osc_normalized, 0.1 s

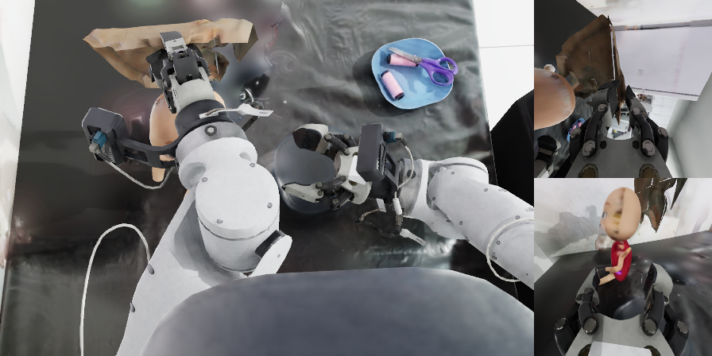R 472 -22 124, 22 97 11, 97 -21 -9, 79. L 542 121 322, 92 32 -24, 24 2 97, 9. Camera 150 20 986, 32 -1 -95, -2 -100 0

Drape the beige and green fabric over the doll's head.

[0.000, 0.000, 0.000, 0.000, 0.000, 0.000, -0.32, 0.000, 0.000, 0.000, 0.000, 0.000, 0.000, 1.00]
